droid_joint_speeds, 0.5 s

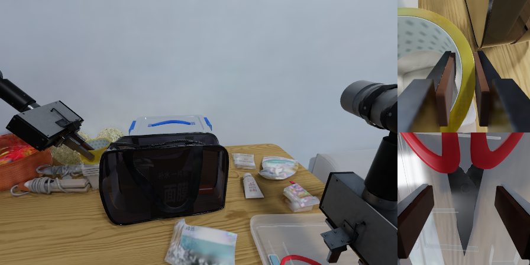R joints 38 69 -6 -111 126 86 -7, 339 -257 30, 0 0 -100, 100 6 0, 44. L joints -29 46 1 -87 -141 76 41, 571 304 129, 0 -70 -71, -100 -1 1, 11. Torso joints 237. Base. Camera 119 1 389, 92 1 -39, 2 -100 1

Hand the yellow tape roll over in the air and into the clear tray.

[0.17, 0.05, 0.16, 0.38, 0.22, 0.35, -0.16, 0.41, -0.28, 0.17, -0.07, 0.24, -0.15, 0.22, -0.18, 1.00, 0.000, 0.000, 0.000, -0.002]
